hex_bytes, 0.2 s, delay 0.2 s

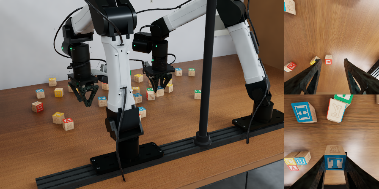R 64 474 1157, 0 100 10, 91 -4 41, 29. L -195 455 1003, 1 100 -4, 57 -4 -82, 54. Camera 548, 0 39 92, 100 0 0

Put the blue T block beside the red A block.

62564F7CD7F680F7C0D197C27F38A97F07F27FA77E
